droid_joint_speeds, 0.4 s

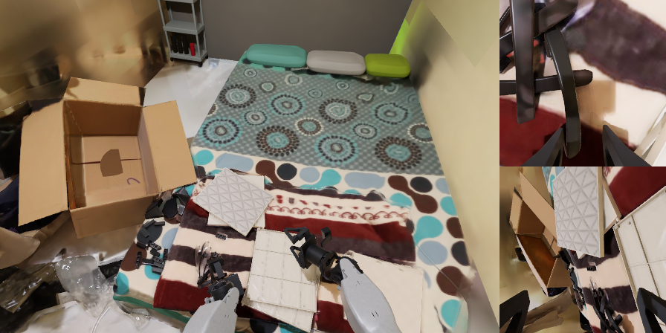R joints 9 -11 10 85 -90 -31 -7, 531 -102 173, 68 60 -43, -32 -28 -90, 89. L joints -11 8 -20 -85 52 32 -42, 421 120 45, 39 1 -92, 34 -93 13, 32. Torso joints -434. Base. Camera 159 63 986, 66 -3 -75, -3 -100 1

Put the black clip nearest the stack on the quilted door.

[0.00, 0.00, 0.00, 0.00, 0.00, 0.00, 0.00, 0.00, 0.03, -0.05, 0.06, 0.11, -0.12, -0.01, 0.08, 1.00, 0.000, 0.000, 0.000, 0.000]
